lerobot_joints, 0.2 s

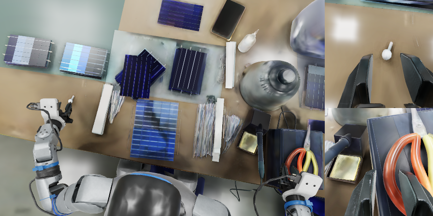R joints 43 -41 -52 -14 47 37 39, 141 -399 124, 80 -6 -60, -8 -100 -1, 26. L joints 23 44 40 -16 -42 51 -14, 210 369 50, 74 14 -66, 19 -98 0, 32. Camera 141 1 864, 15 3 -99, 19 -98 0
{"right_j1.pos": 42.8, "right_j2.pos": -41.1, "right_j3.pos": -52.4, "right_j4.pos": -14.3, "right_j5.pos": 47.0, "right_j6.pos": 36.5, "right_j7.pos": 38.9, "right_grip.pos": 32, "left_j1.pos": 22.6, "left_j2.pos": 44.3, "left_j3.pos": 39.9, "left_j4.pos": -16.0, "left_j5.pos": -41.9, "left_j6.pos": 51.4, "left_j7.pos": -13.8, "left_grip.pos": 39}

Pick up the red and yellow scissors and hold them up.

{"right_j1.pos": 41.6, "right_j2.pos": -40.1, "right_j3.pos": -50.1, "right_j4.pos": -13.7, "right_j5.pos": 45.5, "right_j6.pos": 35.1, "right_j7.pos": 37.7, "right_grip.pos": 33, "left_j1.pos": 22.6, "left_j2.pos": 44.3, "left_j3.pos": 39.9, "left_j4.pos": -16.0, "left_j5.pos": -41.9, "left_j6.pos": 51.4, "left_j7.pos": -13.8, "left_grip.pos": 40}
